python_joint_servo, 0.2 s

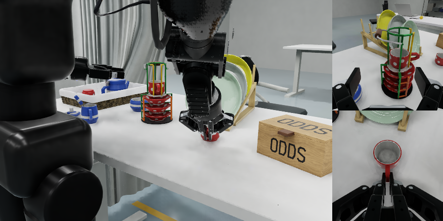R joints 10 -29 40 81 45 -18 6, 345 -216 31, 57 29 -77, 45 -89 0, 9. L joints -27 39 -4 -81 -49 -44 -18, 372 131 153, 76 -63 -13, -64 -77 0, 85. Camera -315 -654 304, 73 64 -26, 66 -75 0
right.servo_j([0.181, -0.504, 0.691, 1.413, 0.792, -0.308, 0.107])
right.gripper.move(0.009)
left.servo_j([-0.468, 0.678, -0.078, -1.408, -0.859, -0.772, -0.318])
left.gripper.move(0.085)

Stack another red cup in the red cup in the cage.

right.servo_j([0.173, -0.559, 0.720, 1.530, 0.826, -0.380, 0.136])
right.gripper.move(0.000)
